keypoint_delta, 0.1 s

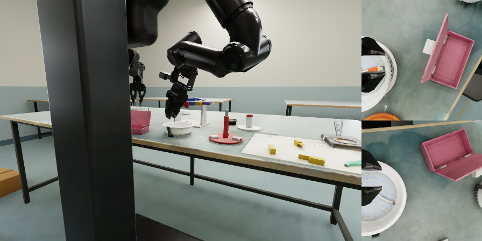R -44 123 812, -30 92 24, 67 3 74, 25. L -250 87 1037, -2 98 -17, -100 -3 -5, 25. Camera 212, 0 18 98, 100 0 0

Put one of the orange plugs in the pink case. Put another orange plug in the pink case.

R515503493514505503512504492 L491503501507503515498503518
